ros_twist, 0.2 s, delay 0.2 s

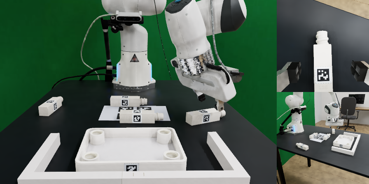R 377 189 65, -13 40 -91, 95 32 1, 67. Camera 1016 -68 279, -96 8 -28, 8 100 1

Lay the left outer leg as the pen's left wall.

twist: {linear: {x: 0.000, y: -0.001, z: 0.002}, angular: {x: 0.00, y: 0.00, z: 0.00}}
gripper: {position: 0.066}
